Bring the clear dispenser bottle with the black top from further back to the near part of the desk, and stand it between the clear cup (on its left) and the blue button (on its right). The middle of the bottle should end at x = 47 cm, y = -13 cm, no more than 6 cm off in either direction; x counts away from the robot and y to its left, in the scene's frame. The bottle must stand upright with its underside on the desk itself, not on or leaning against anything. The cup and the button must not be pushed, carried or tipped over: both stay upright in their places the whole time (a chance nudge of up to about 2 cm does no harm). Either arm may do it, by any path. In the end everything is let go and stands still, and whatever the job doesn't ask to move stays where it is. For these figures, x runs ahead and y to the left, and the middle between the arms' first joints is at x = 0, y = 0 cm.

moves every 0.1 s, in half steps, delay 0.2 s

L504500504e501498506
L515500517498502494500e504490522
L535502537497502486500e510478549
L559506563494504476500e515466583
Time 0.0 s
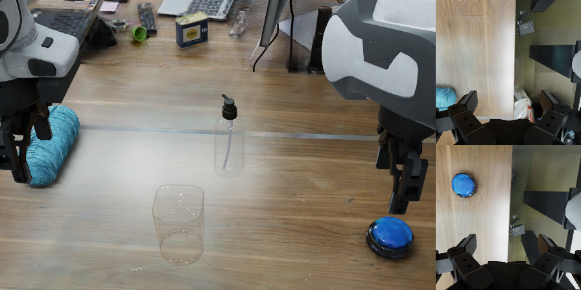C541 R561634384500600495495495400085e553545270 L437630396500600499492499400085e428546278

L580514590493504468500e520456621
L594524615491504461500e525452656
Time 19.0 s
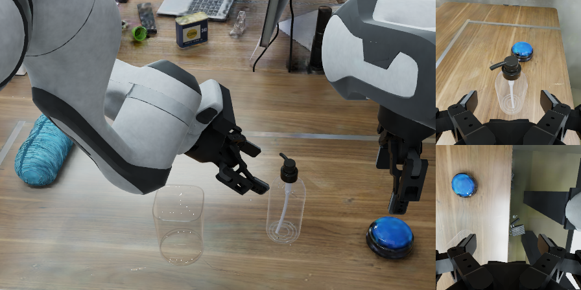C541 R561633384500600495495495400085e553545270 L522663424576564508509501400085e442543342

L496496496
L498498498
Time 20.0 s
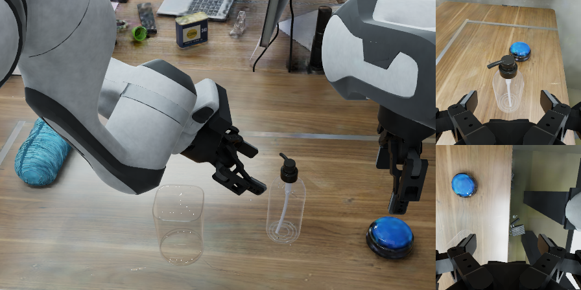C541 R561633384500600495495495400085e553545270 L521662423576564507510500400085e442543341

hold
hold
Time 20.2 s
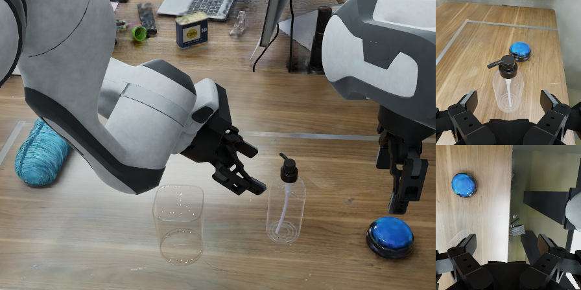C541 R561633384500600495495495400085e553545270 L521662423576564507510500400085e442543341

hold
hold
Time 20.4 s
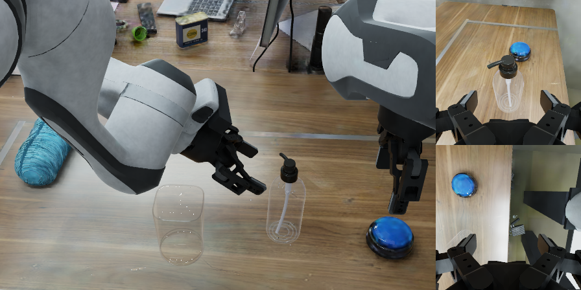C541 R561633384500600495495495400085e553545270 L521662423576564507510500400085e442542341

hold
hold
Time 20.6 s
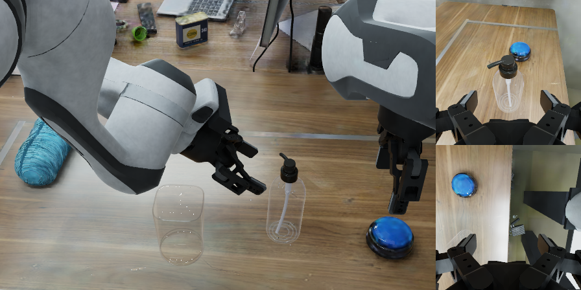C541 R561633384500600495495495400085e553545270 L521662423576564507510500400085e442542341

done
